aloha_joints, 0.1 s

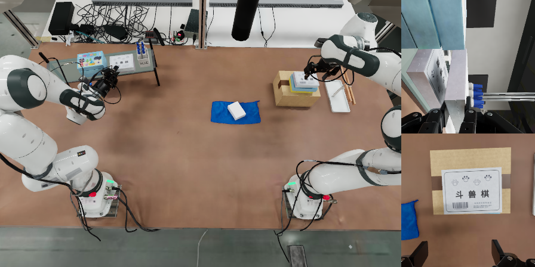R joints 25 -11 -29 -129 -3 121 -1, 495 -561 284, 1 3 -100, -2 -100 -3, 88. L joints 25 9 -18 -154 -145 106 83, 576 462 227, 90 -43 0, 0 0 100, 25. Camera -204 25 1159, 40 -2 -91, 1 -100 2
[0.441, 0.154, -0.309, -2.680, -2.530, 1.850, 1.448, 0.28, 0.433, -0.195, -0.503, -2.259, -0.058, 2.116, -0.012, 0.99]

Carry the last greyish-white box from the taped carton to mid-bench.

[0.444, 0.223, -0.299, -2.638, -2.519, 1.841, 1.471, 0.00, 0.422, -0.171, -0.508, -2.230, -0.087, 2.092, -0.007, 1.00]
